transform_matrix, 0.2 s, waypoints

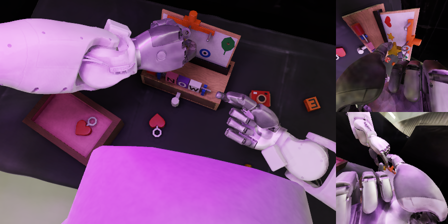R 399 -51 211, 16 81 57, -16 -55 82, 23, tips -47 -79 197, -44 -109 196, -26 -77 97, -6 -78 92, 12 -86 82. L 515 70 181, 71 -14 -69, 24 -87 43, 25, tips -46 80 194, -45 117 195, -27 81 94, -5 83 90, 13 89 80. Camera 174 24 794, 27 6 -96, 21 -98 0
right matrix: -0.975 -0.156 0.160 0.399 0.220 -0.546 0.808 -0.051 -0.038 0.823 0.567 0.211; gripper: 0.023; thumb: -0.047 -0.079 0.197; index: -0.044 -0.109 0.196; middle: -0.026 -0.077 0.097; ring: -0.006 -0.078 0.092; little: 0.012 -0.086 0.082
left matrix: 0.660 0.241 0.711 0.515 0.469 -0.872 -0.140 0.070 0.587 0.426 -0.689 0.181; gripper: 0.025; thumb: -0.046 0.080 0.194; index: -0.045 0.117 0.195; middle: -0.027 0.081 0.094; ring: -0.005 0.083 0.090; little: 0.013 0.089 0.080

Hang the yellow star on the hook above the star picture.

right matrix: -0.975 -0.159 0.156 0.399 0.219 -0.545 0.809 -0.051 -0.044 0.823 0.566 0.211; gripper: 0.025
left matrix: 0.665 0.243 0.706 0.518 0.469 -0.872 -0.141 0.068 0.581 0.425 -0.694 0.176; gripper: 0.000; thumb: -0.046 0.079 0.194
